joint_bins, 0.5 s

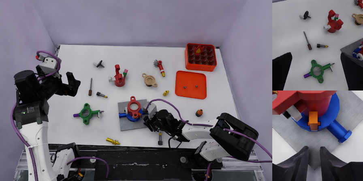R joints 52 82 18 30 0 1, 197 -46 31, 51 65 -56, 79 -61 0, 18. L joints 16 49 67 -42 32 9, 261 289 336, 88 -30 -35, -30 -95 6, 87. Camera -166 15 965, 51 0 -86, 0 -100 0

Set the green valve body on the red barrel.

116 73 135 71 122 131 53 118 145 112 113 117 158 255
